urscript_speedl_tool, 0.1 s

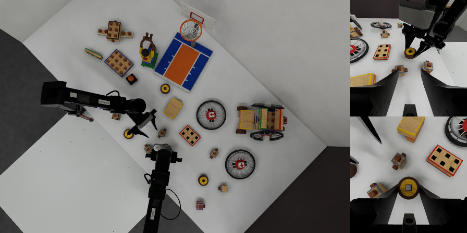R -47 1192 -40, 6 87 49, 99 1 -14, 51. L -113 1148 45, 55 53 -65, -74 -4 -67, 51. Camera 1233, 0 99 11, 100 0 0

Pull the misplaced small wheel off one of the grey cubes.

speedl(in_tool([-0.034, 0.021, 0.058, -0.15, -0.01, 0.09]), a=5) # right
rq_move(228) # right
speedl(in_tool([0.141, -0.139, -0.189, 0.40, -0.17, -0.49]), a=5) # left
rq_move(74) # left
